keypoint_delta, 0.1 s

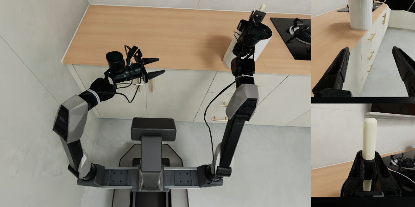R 444 376 695, 47 -32 82, 87 0 -50, 16. L 27 489 500, 94 0 33, 33 0 -94, 69. Camera 836, 2 84 54, 100 -3 0

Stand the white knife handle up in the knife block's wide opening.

R496505503517509495490509510 L500500500502500495499500504
